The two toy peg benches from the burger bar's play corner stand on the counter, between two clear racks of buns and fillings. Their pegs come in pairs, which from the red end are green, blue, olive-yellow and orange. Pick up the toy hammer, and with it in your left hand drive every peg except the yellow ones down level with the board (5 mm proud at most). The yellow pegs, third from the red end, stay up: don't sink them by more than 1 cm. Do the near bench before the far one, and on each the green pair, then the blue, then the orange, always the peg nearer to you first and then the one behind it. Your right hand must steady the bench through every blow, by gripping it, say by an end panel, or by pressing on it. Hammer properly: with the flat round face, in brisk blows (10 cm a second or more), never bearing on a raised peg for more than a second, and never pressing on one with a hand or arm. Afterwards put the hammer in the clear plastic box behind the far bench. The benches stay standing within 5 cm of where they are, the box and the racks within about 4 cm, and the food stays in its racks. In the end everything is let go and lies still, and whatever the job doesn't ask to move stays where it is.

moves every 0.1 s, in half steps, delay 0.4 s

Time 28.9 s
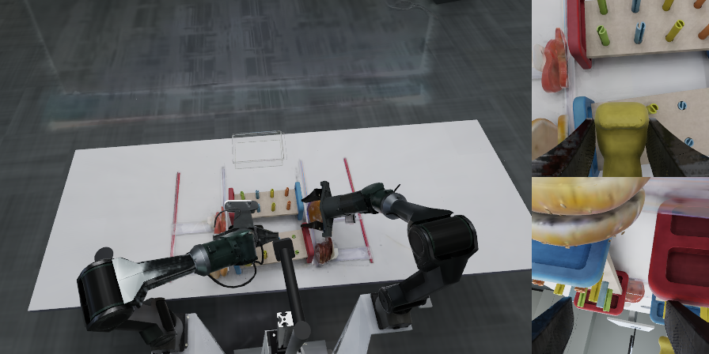C558 R522725354427567515496518402070 L481711335499587549600500502037

R514524495501500490500
R505502494501500490500 L500496518
R497478494501498490500 L499490538502500502490
R495452516501498492500 L496488568502500504490
R491426537 L496492588501502506490
R485434581502502502500 L495498598501504506490
R484454609 L495504602500506504490
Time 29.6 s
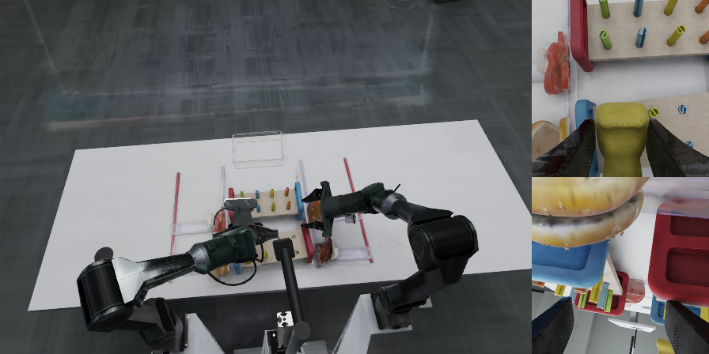C558 R522725354427567515495517402070 L480710335499587549600500503037

R485482627500504502500 L498510586500506502490
R488498633500508500500 L500514570
R490506614500506500500 L504512541
R492512594500504498500 L506506521
R495506554 L509502509
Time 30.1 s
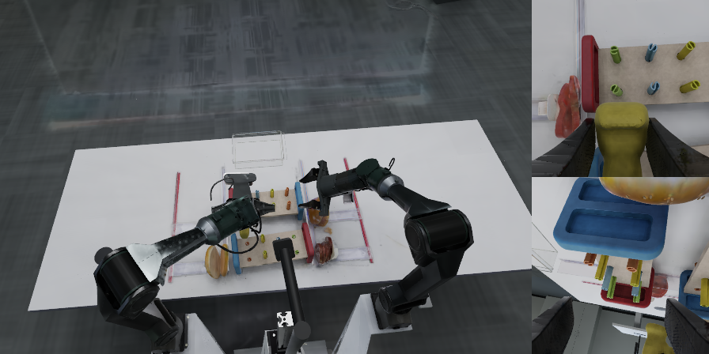C558 R520716370430570517495519402070 L477709355493587549600505504037

R496498522 L510500505
R496490502 L508500505
R496488498 L508502503
R496488498 L506502503
R496490498 L504502502
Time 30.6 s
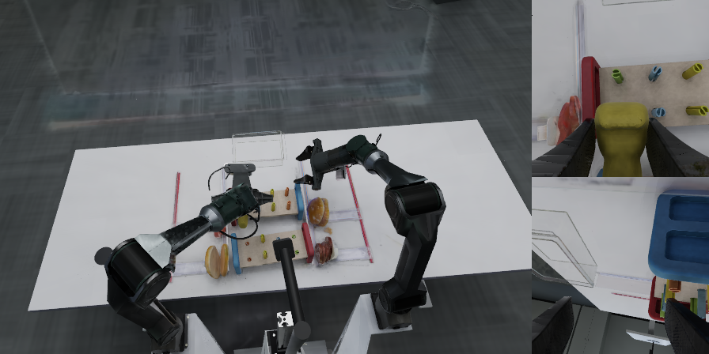C558 R519720390432571520491519402070 L477710361493587549600506503037

R498492498
R498494500
R498494500
R498494500
R498496500
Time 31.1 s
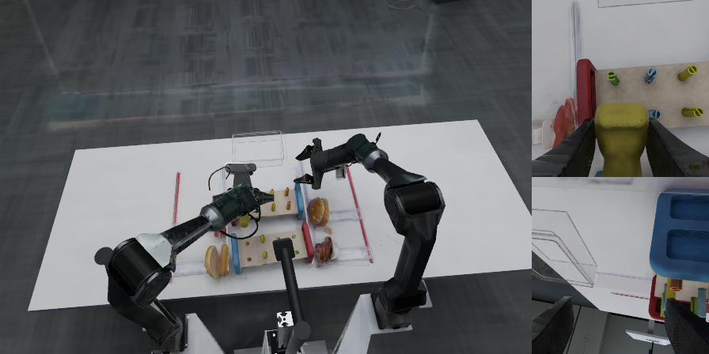C558 R519719390432571519491518402070 L478711362495587549600505502037

hold
hold
hold
R500514500
R500528502
